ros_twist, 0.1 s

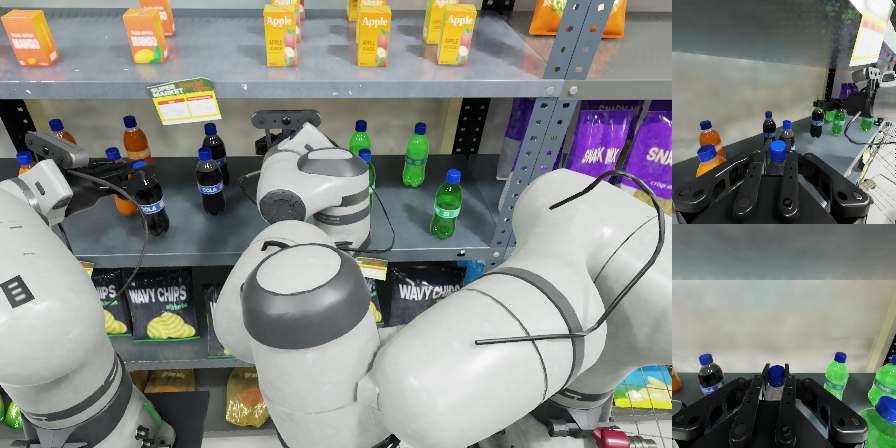R 565 56 188, 98 -1 -18, -2 -100 0, 26. L 448 335 185, 77 -61 -18, -62 -78 0, 27. Camera -328 13 690, 76 -5 -64, -5 -100 2

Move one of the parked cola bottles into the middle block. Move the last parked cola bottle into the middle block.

right_twist: {linear: {x: 0.128, y: 0.035, z: -0.007}, angular: {x: -0.04, y: 0.00, z: 0.13}}
right_gripper: {position: 0.000}
left_twist: {linear: {x: -0.008, y: 0.025, z: 0.004}, angular: {x: 0.01, y: 0.01, z: -0.06}}
left_gripper: {position: 0.000}
